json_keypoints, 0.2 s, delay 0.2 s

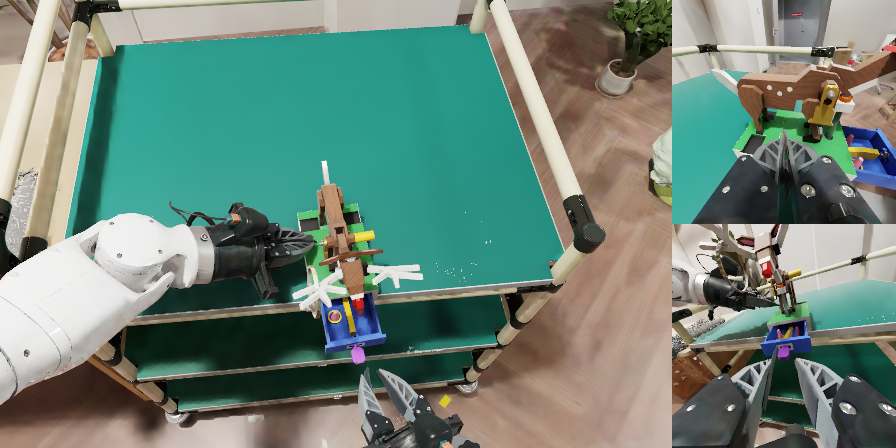R 357 -64 42, 90 32 -29, 25 -93 -26, 30. L 551 14 64, 27 -84 -47, -95 -31 0, 0. Camera 179 6 746, 51 -5 -86, -9 -100 1
{"right": {"points": [248.3, -102.1, 76.6, 350.5, -40.5, 48.8, 362.9, -87.0, 35.9]}, "left": {"points": [518.5, 114.8, 121.3, 541.5, 11.2, 64.4, 560.5, 17.3, 64.5]}}

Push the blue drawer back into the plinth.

{"right": {"points": [255.0, -88.7, 74.5, 360.9, -34.4, 45.3, 368.5, -80.8, 29.1]}, "left": {"points": [518.4, 114.8, 121.2, 541.5, 11.2, 64.3, 560.5, 17.3, 64.4]}}
